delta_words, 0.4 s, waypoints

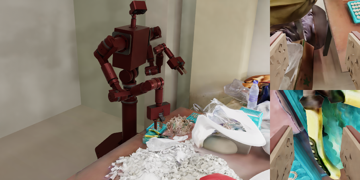R 142 766 1453, 1 100 -1, -85 0 -52, 30. L 389 603 2060, 53 64 -56, -73 0 -69, 37. Base. Head -34 57. Camera 863, 0 34 94, 100 0 0

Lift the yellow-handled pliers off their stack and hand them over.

R right 2 down 30 away 1 ccw 1 open 1 L right 0 close 1 B500500500 E501500
